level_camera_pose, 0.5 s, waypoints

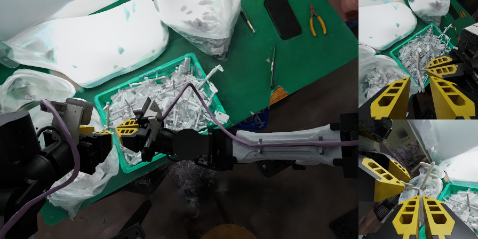R -134 526 62, -97 10 23, 25 53 81, 4. L -175 490 52, 32 80 50, 94 -22 -25, 36. Camera 749, 0 99 17, 100 0 0
R466631266403510523525553581004 L456622263532580550594478475036

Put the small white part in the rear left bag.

R466632266403510523525553581000 L456623261526581552594490469036
